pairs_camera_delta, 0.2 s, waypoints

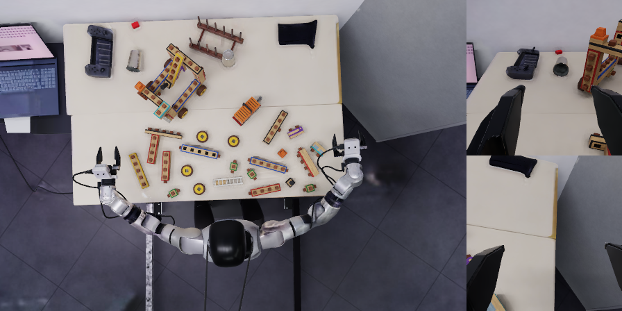R 423 -76 1271, 1 -86 50, 97 -12 -23, 83. L -465 -22 1271, -6 -99 14, 100 -6 1, 52. Camera 1505, 0 -5 -100

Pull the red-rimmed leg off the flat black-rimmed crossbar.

R: position x=+0 y=+0 z=+0 | L: position x=+30 y=+15 z=+50 rotation rx=-10.6 ry=+0.1 rz=+3.0 grip=-1
